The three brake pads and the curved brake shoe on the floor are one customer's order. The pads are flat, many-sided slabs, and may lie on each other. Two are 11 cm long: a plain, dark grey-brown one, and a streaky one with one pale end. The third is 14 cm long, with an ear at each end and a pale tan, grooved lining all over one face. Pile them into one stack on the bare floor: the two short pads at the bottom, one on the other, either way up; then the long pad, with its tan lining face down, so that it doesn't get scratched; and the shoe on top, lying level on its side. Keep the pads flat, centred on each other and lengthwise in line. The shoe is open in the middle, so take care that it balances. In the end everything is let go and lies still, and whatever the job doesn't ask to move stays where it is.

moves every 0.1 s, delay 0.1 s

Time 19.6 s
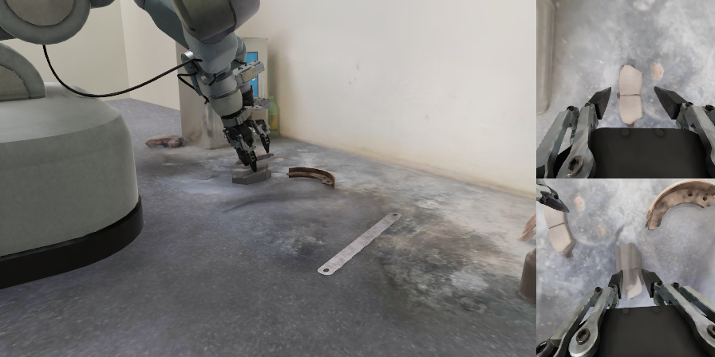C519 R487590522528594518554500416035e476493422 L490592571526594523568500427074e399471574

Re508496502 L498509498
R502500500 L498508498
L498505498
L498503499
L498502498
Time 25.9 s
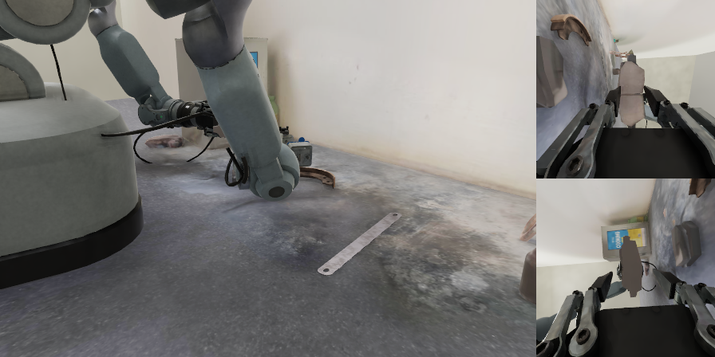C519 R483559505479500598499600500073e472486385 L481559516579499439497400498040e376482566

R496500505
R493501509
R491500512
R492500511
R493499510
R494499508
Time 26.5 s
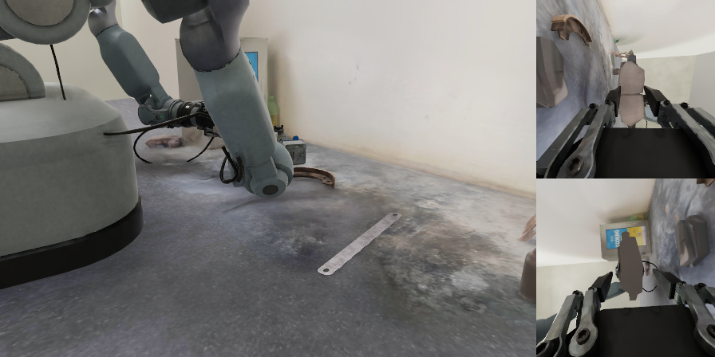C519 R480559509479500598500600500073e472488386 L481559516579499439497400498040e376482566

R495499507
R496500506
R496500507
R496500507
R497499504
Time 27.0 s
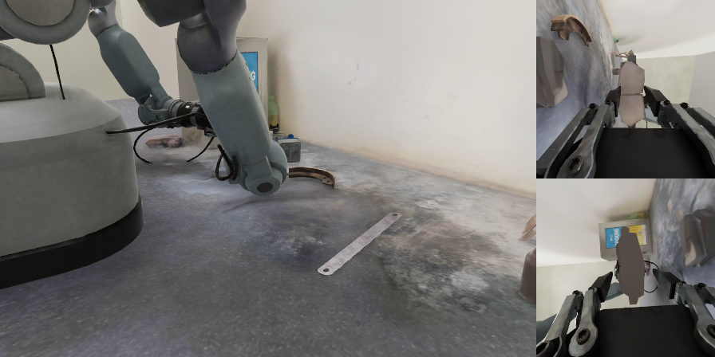C519 R478560513479500598499600500073e471489388 L481559516579499439497400498040e376482566

R499499501
hold
hold
hold
R500500500499501500460
R500500500499501500460
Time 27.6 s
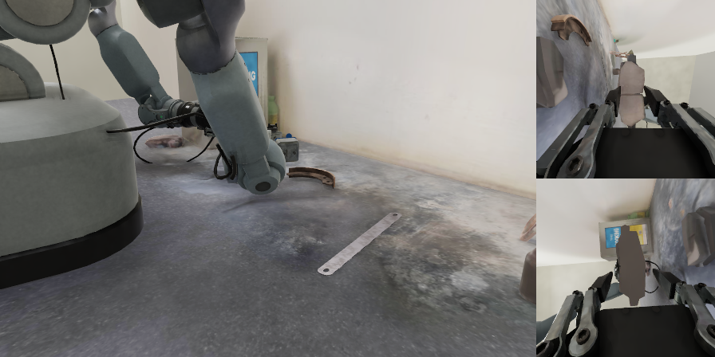C519 R477560514479501598499600499063e471489388 L481559516579499439497400498040e376482565

R501499499500500500460
R502501499500500500460
R502501499500500500460
R501501500500500500460
hold
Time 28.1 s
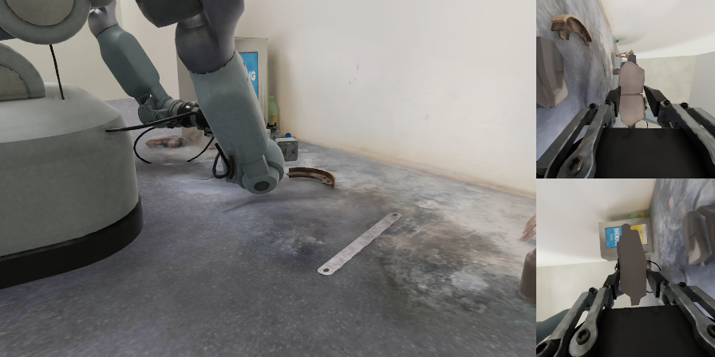C519 R477559513479500598499600500046e470489387 L481559516579499439497400498040e376482565

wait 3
L499499500500500500527
L499499500500500500527
L499500500500500500523
R500498501 L499504501501500501508
R499496502 L499504501
R499496502 L499503501
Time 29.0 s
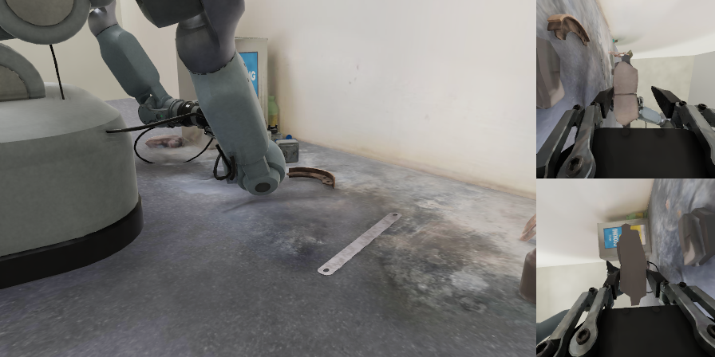C519 R477560513479501598499600499046e470489388 L481558516579498439496400498065e376482566

R499497501
R499498501
R500501502496500497490 L493501510
R501504504492500495490 L486501521
R503503505489500492490 L484503523506500502500
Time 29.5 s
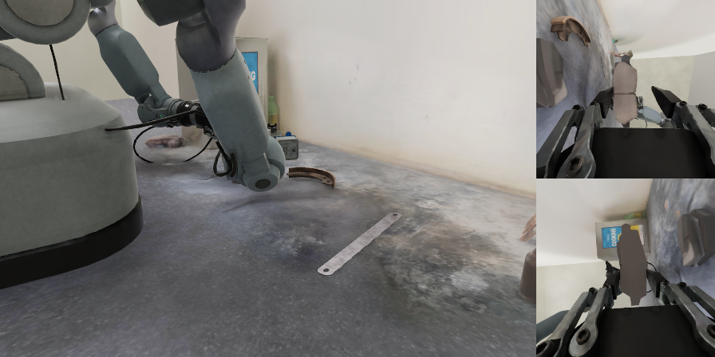C519 R477561514479506598502600495046e471488386 L480558518579498439496400499066e374480567

R502505506486500490490 L486502518512501505500
R502503507485499490490 L489497510515501505500
R501502508485499490490 L492494506516501505500
R503502508486499490490 L491493503516502506500
R503502508486499490490 L491492505516502505500
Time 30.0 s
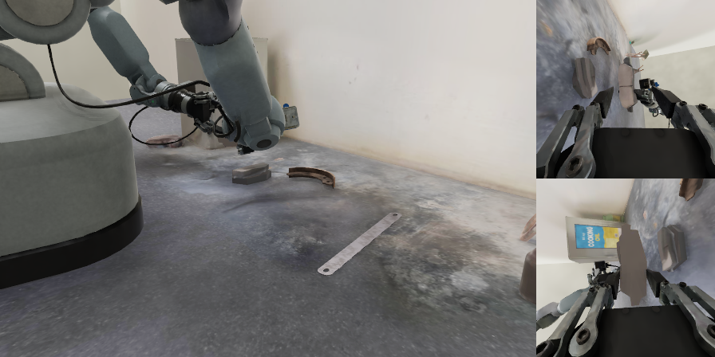C519 R479567516482536591519592467046e474483379 L473561528578522441507404473066e365469576

R504504508485500489490e500499499 L491493507516501505500
R503504508485499489490e499502503 L491496507517501506500
R501503509485499490490 L491496508517502506500
R501504509485499489490 L492496509516502505500
R501503510486499489490 L492497511516501505500
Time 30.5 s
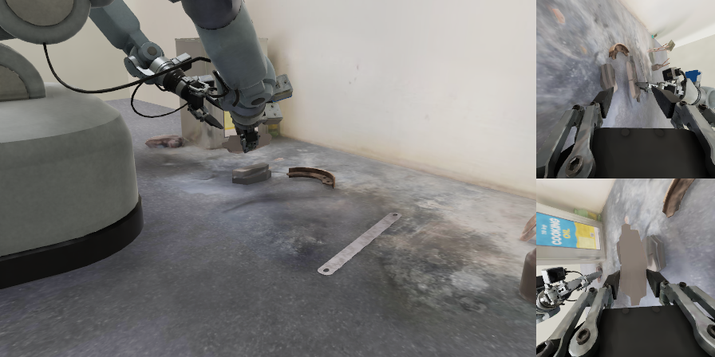C519 R482572518491565576536573442046e475483380 L468561535573548451516419444066e357454584

R500505509485499490490 L491498512517501506500
R500506508485499490490 L492498512517501506500
R500506508485499489490 L494498513516501506500
R500507507484499489490 L495500514516501506500
R500508507484499490490 L495500515517501506500
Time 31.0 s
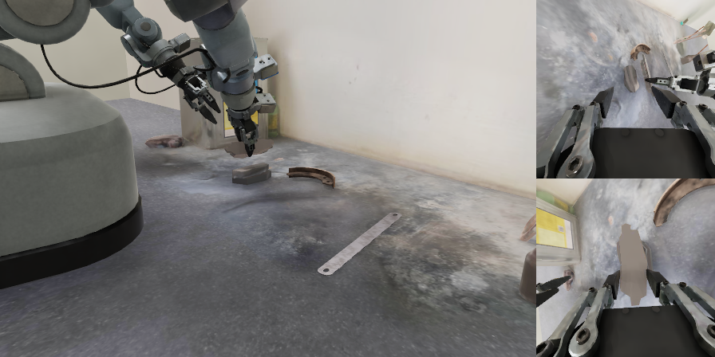C519 R483576520505584553548545424046e476488392 L464562544565570470524443421066e353446587

R501509506485499490490e492515537 L496501515517501506500
R502511503484499489490e490514538 L497501515516502506500
R501512502483499490490 L500502517516502506500
R501511502485499490490 L503502515515501505500
R502507501491500493490 L503500506509501503500
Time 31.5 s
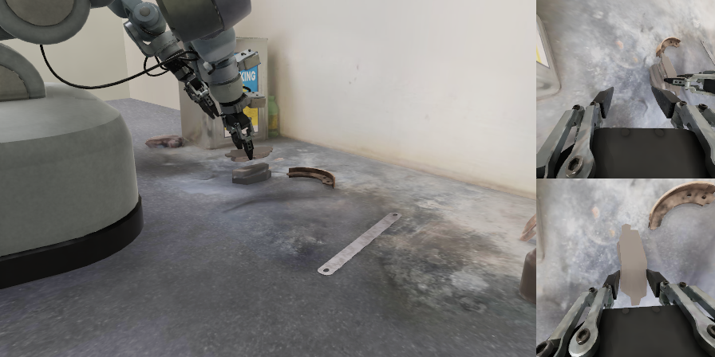C519 R484581522521594528555512417046e473494410 L462563555556583494528474408066e355444588

R501508499494500497490 L504500504507501503500
R503509498496500497490e505498512 L505502507509501503500
R502508499497500498490e507497510 L507500505508501502500
R501507498497500498490 L504501503506501502500
R502506499497500498490 L504501503505500502500
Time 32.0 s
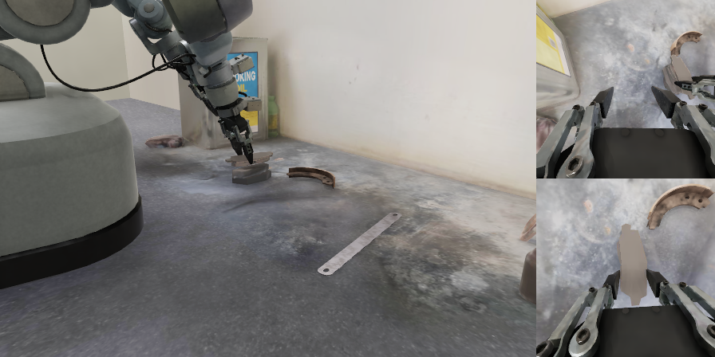C519 R484584522526595520555502417046e473494418 L463564560551586507529491405066e358447588

R501505499 L505501502504500502500
R502505498 L506500502505501502500
R502504498 L506500503505501502500
R501503499e505498502 L504500500
Re505498501
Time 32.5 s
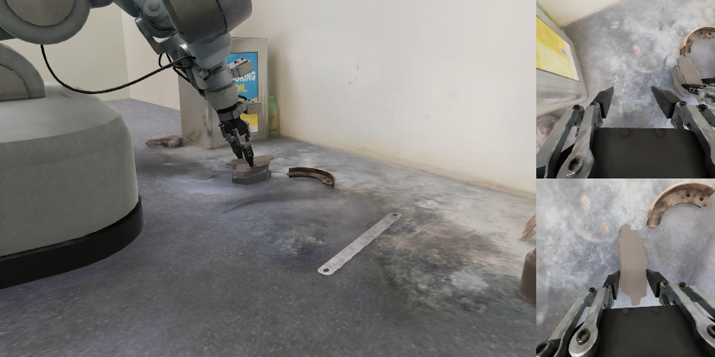C519 R484587522527595518555500417046e473494420 L465564562548586514528500404066e362450587

R502501499
R502501498
R502501498
R502501498
hold
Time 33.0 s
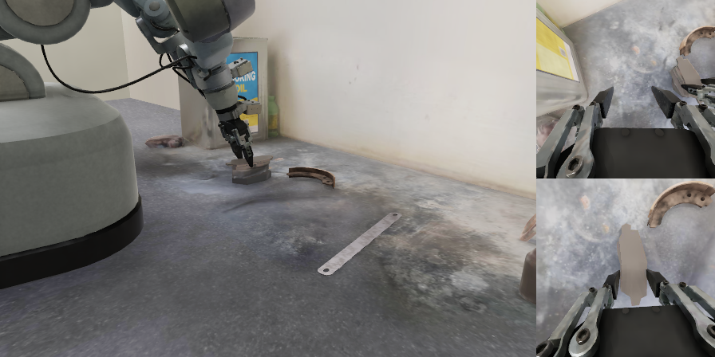C519 R484587522527595518555500417046e474494420 L466564562548586514528500404066e362450587

hold
hold
R500500500500500500524 L500500500500500500493
R500500500500500500524 L500500500500500500493
R500500500500500500521 L500500500500500500495
R499500499500500500507 L500500500
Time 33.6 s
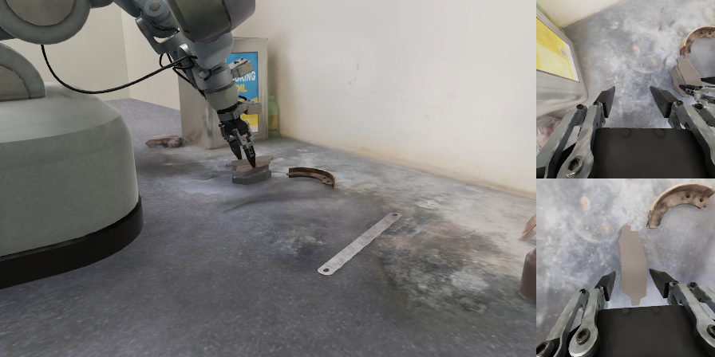C519 R484587522527594518555500417065e474494420 L466564562548586514528500404060e362450587

hold
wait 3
R500488499
R500476500
R505473491 L507501495500503500500
R511475481 L514502491500505500500
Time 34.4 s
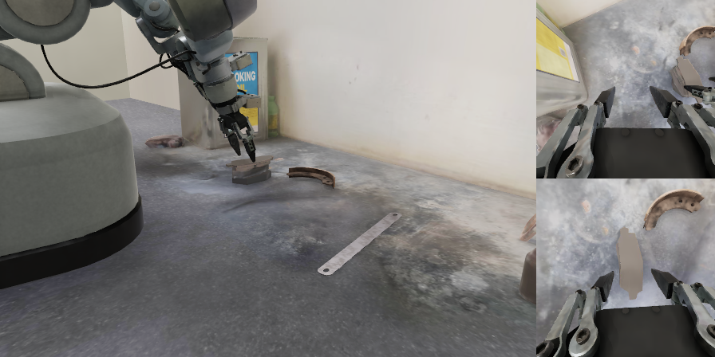C519 R484581521527595517555499417069e475493418 L466564561548586514527500404060e363451587

R514479474 L517502489500506500500
R512483475 L522504487500508501500
R513487472 L527505483500511501500
R514490469 L531504483500511500500
R513491470 L529505484500511501500
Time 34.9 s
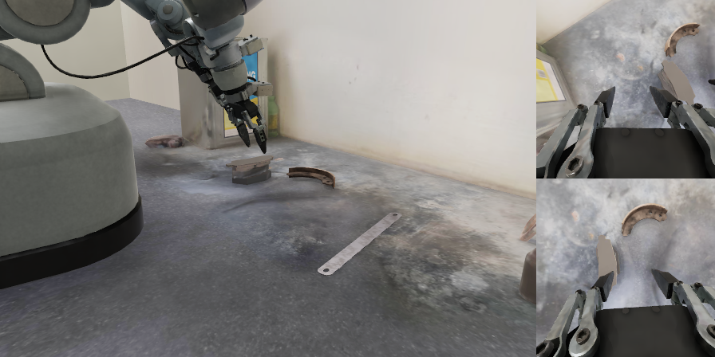C519 R491573506528594518555499417069e481489403 L477566554549587506512500401060e372455587

R513492470 L530506484500511501500
R514492469 L530506485500511500500
R514493469e511479469 L529506484501511501500e536500500
R515493469e511478470 L529507484501511501500e539497499
R515493470 L531506484500512501500
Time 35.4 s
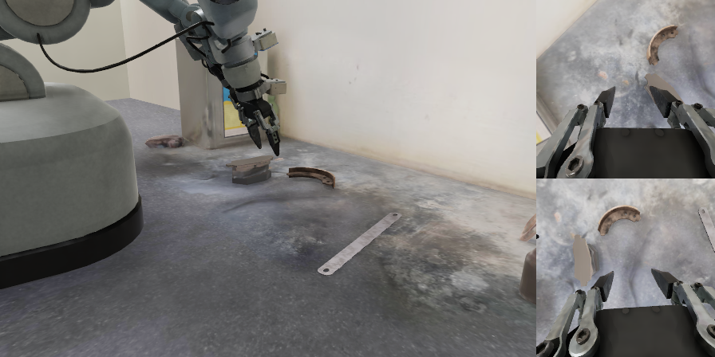C519 R498570490527595518555500417069e485480387 L492569544548588496491500400060e387458585

R515494469 L528508487501511501500
R514495468 L529508487501511501500
R514495468 L528509484500511501500e541494493
R511496476 L530510486501511501500e544491491
R508497483 L530511487501512501500
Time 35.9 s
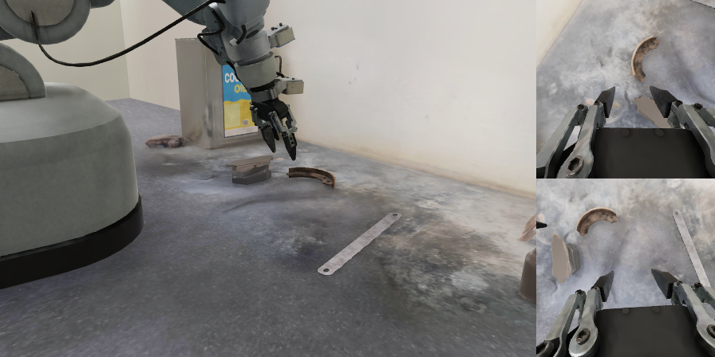C519 R506567474528594518555500417069e487469373 L507573533545588486470500405060e406458581

R506498487 L529511488501511501500
R503498492 L525513491501509501500
R501499498 L522513492501508501500
R500499502 L517512494501507501500e529495485
L514509496501506500500e524494487
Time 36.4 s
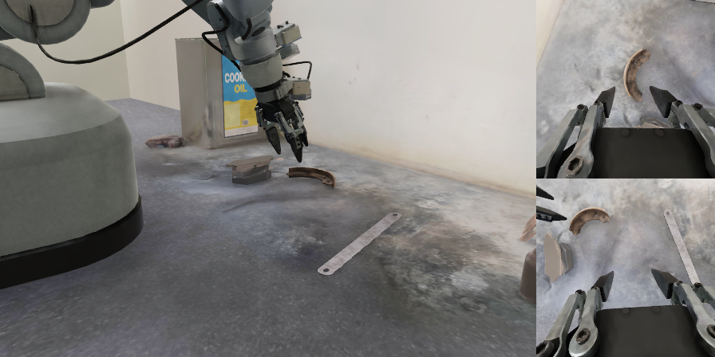C519 R508567469528594518555500417069e487465369 L520579525539589478452499412060e424457573

Re505496501 L511507498501505500500
Re506496502 L507505500
L505505500500502500500
L503506499500503500500
L503507498
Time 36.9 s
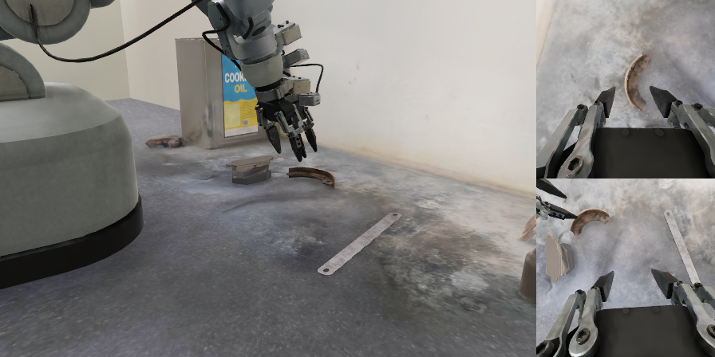C519 R508567469528594518555500417069e488464369 L524581524538589476446500416060e431457569

L503508498500502501500
L502508497500503501500
L502508498
L500506499
L498503499
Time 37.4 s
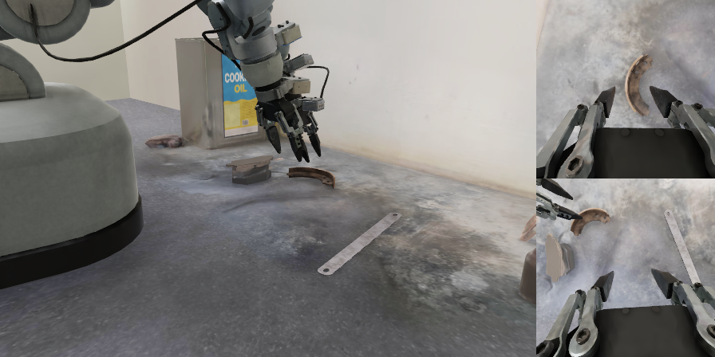C519 R508567469527594518555500417069e489464370 L526584523537590475443501418060e434458565

L498501499
hold
hold
hold
hold
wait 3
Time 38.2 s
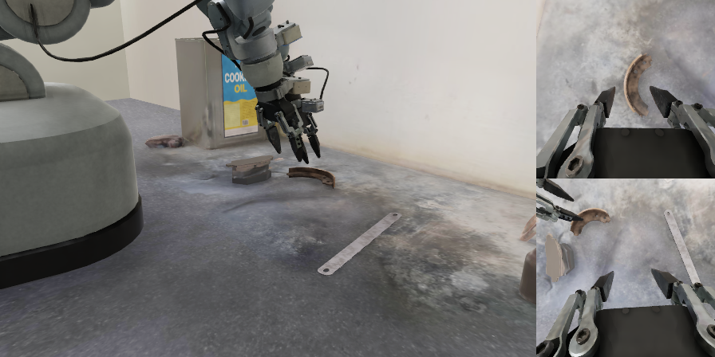C519 R508567469527594518555500417069e489464370 L526585523537590475443500418060e434458565

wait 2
L500506500
L501511500
L500515500
L501514500
L500513500
L501510500
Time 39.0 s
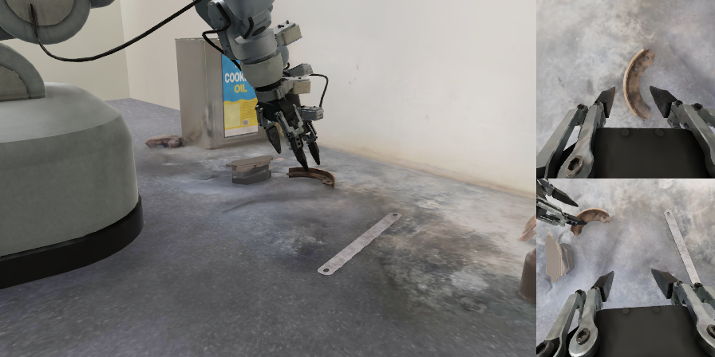C519 R508567469527594518555500417069e489464370 L526590523537590475443500418060e434461562

L500508500
L501508500
L501508500
L500508499
L500505500e496508496
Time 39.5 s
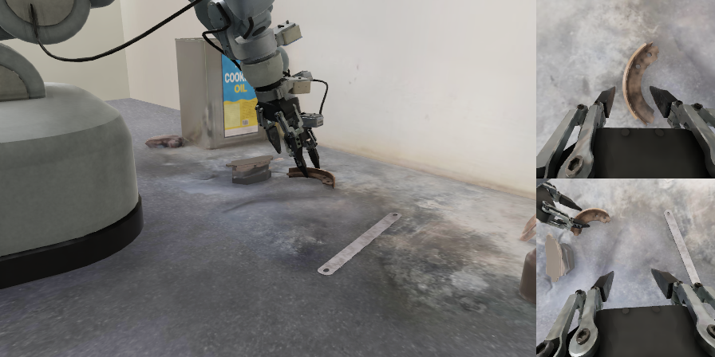C519 R508567469527594518555500417069e489464370 L526594523537590475443500418060e435464559

L500502499e496506498
L502499499
L502499502
L501500502
hold
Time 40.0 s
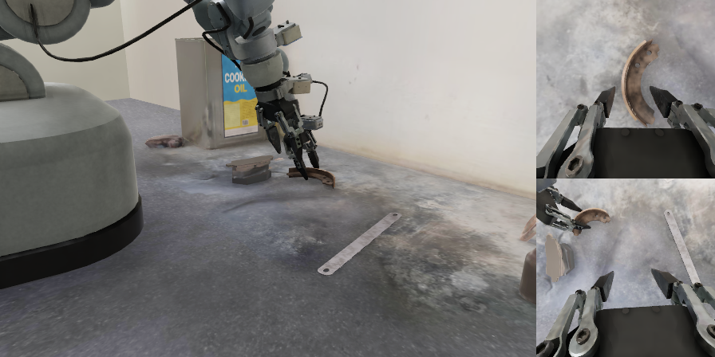C519 R508567469527594518555500417069e489464370 L525595522536590475443500418060e434466558

hold
hold
L501500500500500500460
L501500499500500500460
L500499498500500500460
L500499498499500500469
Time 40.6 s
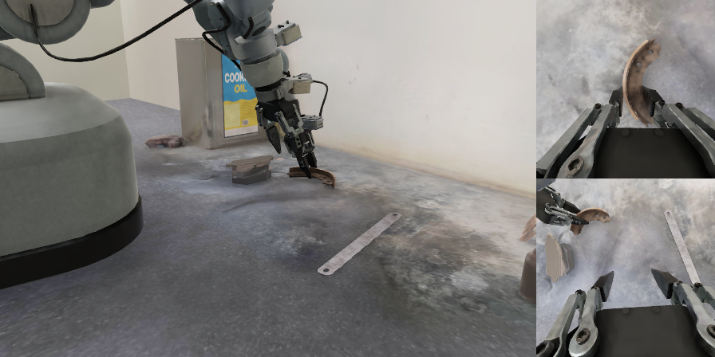C519 R508567469527594518555500417069e489464370 L526596523536590475443500418031e434465558

L500499499499500500469
L501500501500500500469
L501487501
L501474501
L500465499500494499490
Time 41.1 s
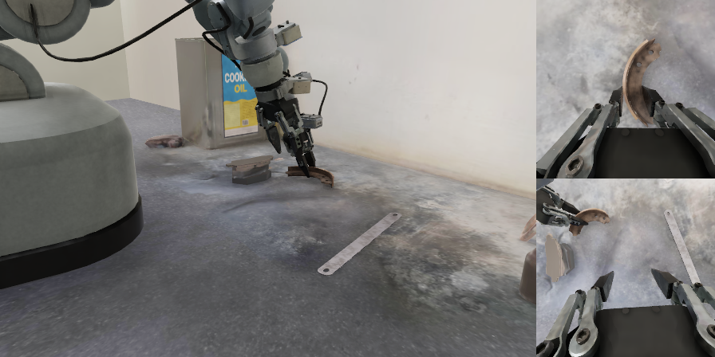C519 R508567469527594518555500417069e489464370 L525593523535590475443500417031e433465560

L498465497499487499490
L487473491498484499490
L482478491498483499490
L475485490498483500490
L476487491498482500490e479504510
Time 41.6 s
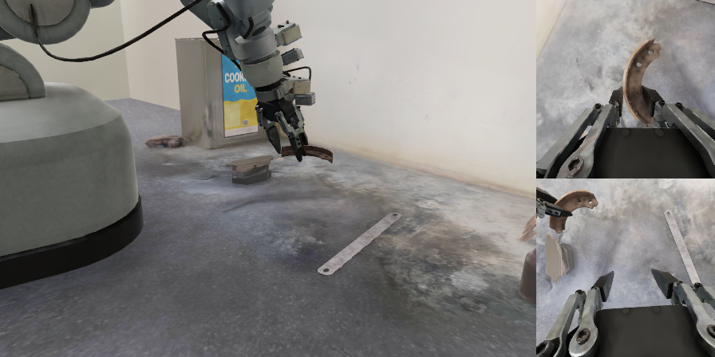C519 R508567469527594518555500417069e489464370 L520580525542590487468501405031e422462571

L476490491498482500490e483503507
L475491494500483500490
L473493494499482500490
L474494493499482499490
L474495494499481500490e484512498
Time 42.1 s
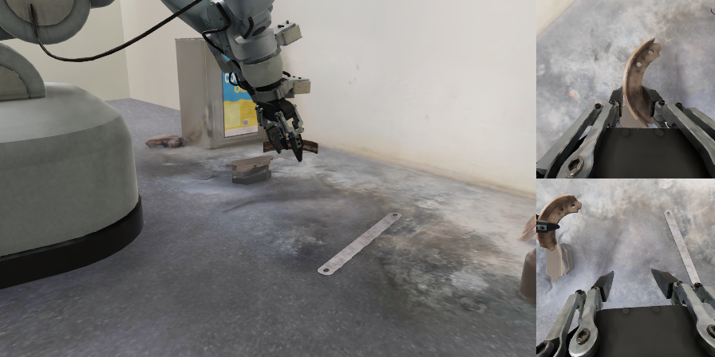C519 R508567469527594518555500417069e489464370 L507576525544590502503501400031e411467573

L473496494498481500490e486511496
L475497495499482499490
L473499496499482500490
L473501495499481500490
L474501496499481500490
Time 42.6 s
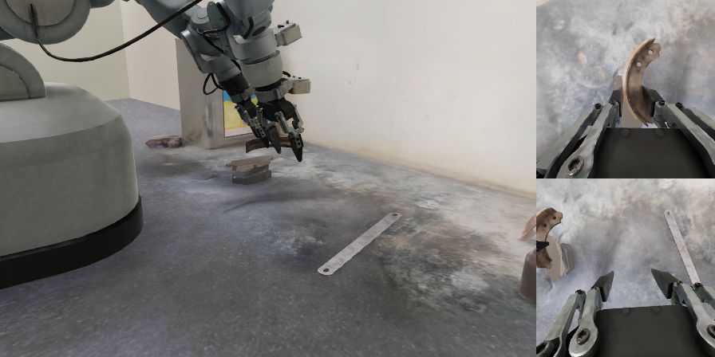C519 R508567469527594518555500417069e489464370 L494575525541590517538501407031e404474570

L485502495499490500490
L489503494499491500490
L488504498500488499490
L486506496499489500490
L491504497499494500490
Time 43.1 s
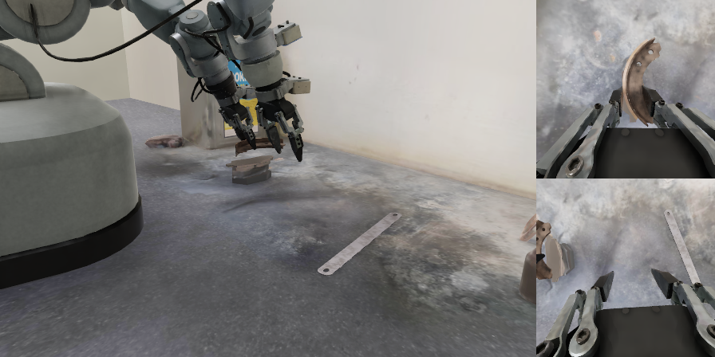C519 R508567469527594518555500417069e489464370 L485577524535590526558501419032e400479566

L498504499500497500490
L500506499500498500490
L500508499500498499490
L500507499500497499490
L500507499
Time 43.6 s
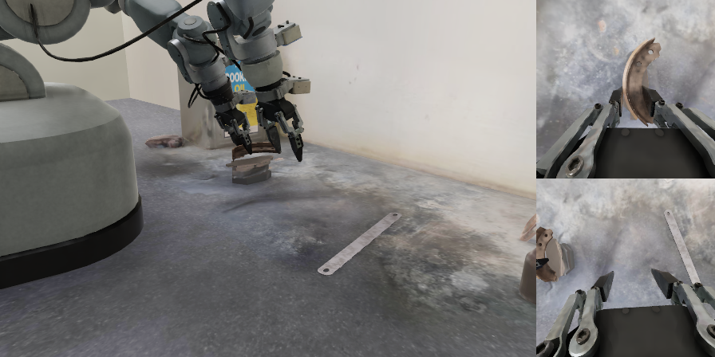C519 R508567469527594518555500417069e489464370 L483580524534590528563500423032e399481564

L501506499
L501505500
L501503499e505499500
L502501498e505498501
L502499498
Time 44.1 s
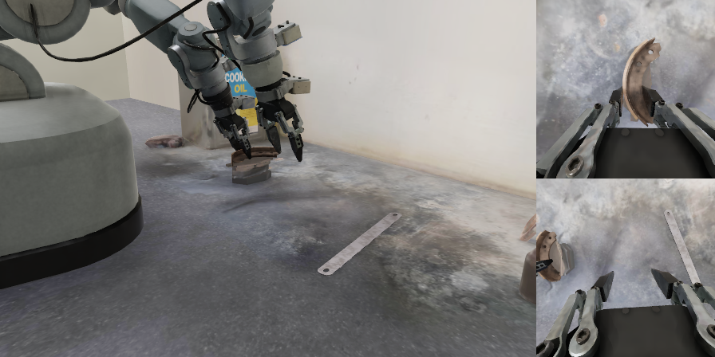C519 R508567469527594518555500417069e489464370 L482583524533590529565501424032e399482563

L502499498
L502499498
L502499498
L502499499
hold
hold
